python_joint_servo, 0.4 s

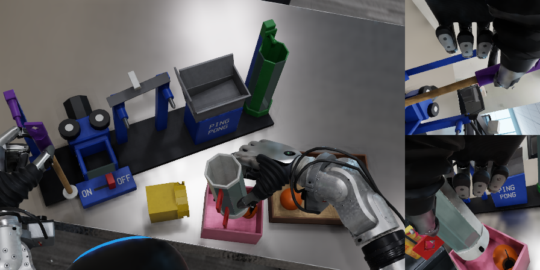R joints 6 -66 -21 -14 12 -17 41, 227 -195 141, -25 73 -63, -97 -22 13, 46, tips 8 -74 140, 8 -138 138, 15 -88 86, 26 -93 78, 38 -100 70. L joints -43 8 -2 -48 34 73 -22, 338 52 237, 39 -92 4, 92 39 -7, 17, tips 7 88 129, 7 121 128, 11 95 81, 26 99 78, 41 103 69. Camera 2 12 865, 40 -24 -89, -34 -94 9
right.servo_j([0.105, -1.157, -0.364, -0.245, 0.206, -0.305, 0.716])
right.gripper.move(0.046)
right.move_thumb(0.008, -0.074, 0.140)
right.move_index(0.008, -0.138, 0.138)
right.move_middle(0.015, -0.088, 0.086)
right.move_ring(0.026, -0.093, 0.078)
right.move_little(0.038, -0.100, 0.070)
left.servo_j([-0.755, 0.139, -0.043, -0.838, 0.591, 1.266, -0.390])
left.gripper.move(0.017)
left.move_thumb(0.007, 0.088, 0.129)
left.move_index(0.007, 0.121, 0.128)
left.move_middle(0.011, 0.095, 0.081)
left.move_ring(0.026, 0.099, 0.078)
left.move_little(0.041, 0.103, 0.069)

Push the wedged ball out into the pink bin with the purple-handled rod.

right.gripper.move(0.000)
right.move_thumb(0.008, -0.073, 0.140)
left.servo_j([-0.542, 0.083, -0.023, -0.838, 0.597, 1.038, -0.270])
left.gripper.move(0.000)
